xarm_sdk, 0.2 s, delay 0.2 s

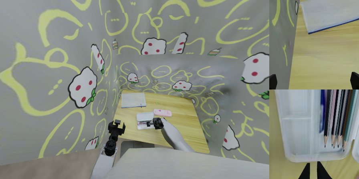R 320 -171 47, 11 -1 -99, 99 7 11, 9. L 309 194 193, 80 -6 -59, -18 -97 -15, 89. Base. Camera 160 62 910, 58 -2 -81, -2 -100 1
right.set_servo_cartesian([320.0, -171.0, 46.9, 173.6, 0.8, 94.0])
right.set_gripper_position(82)
left.set_servo_cartesian([309.1, 194.3, 192.8, -165.5, -52.3, -22.1])
left.set_gripper_position(841)
base.move(0.0, 0.0, 0.0)

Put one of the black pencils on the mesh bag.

right.set_servo_cartesian([322.3, -169.1, 45.5, 173.5, 0.6, 94.0])
right.set_gripper_position(86)
left.set_servo_cartesian([309.1, 194.3, 192.8, -165.5, -52.4, -22.0])
left.set_gripper_position(840)
